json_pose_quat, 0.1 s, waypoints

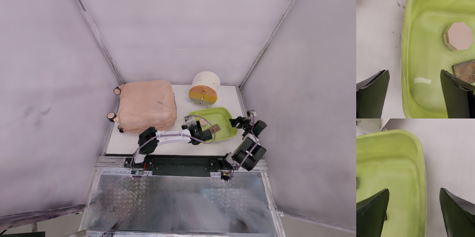R 316 -400 112, 92 30 -26, 24 -94 -24, 64. L 223 -71 132, 84 9 -54, 25 -94 22, 64. Camera -165 19 969, 49 1 -87, 2 -100 0
{"right": {"position": [0.316, -0.400, 0.112], "rotation": [0.170, -0.793, -0.027, -0.584], "gripper": 0.064}, "left": {"position": [0.223, -0.071, 0.132], "rotation": [0.038, 0.862, 0.166, 0.478], "gripper": 0.064}}

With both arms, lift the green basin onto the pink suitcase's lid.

{"right": {"position": [0.324, -0.399, 0.102], "rotation": [0.155, -0.791, -0.021, -0.592]}, "left": {"position": [0.234, -0.068, 0.108], "rotation": [0.030, 0.865, 0.159, 0.476]}}
